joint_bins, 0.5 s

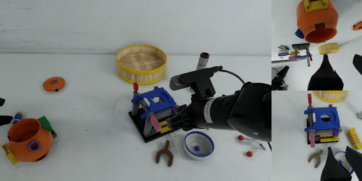R joints 37 84 -51 -30 25 40, 330 -106 149, 61 21 -77, 35 -93 3, 32. L joints 39 86 -51 -59 66 -55, 318 329 168, 57 -54 -62, 77 61 19, 53. Camera 14 19 515, 74 -1 -67, 0 -100 1

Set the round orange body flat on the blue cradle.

128 128 128 128 128 128 84 163 131 147 139 132 154 138
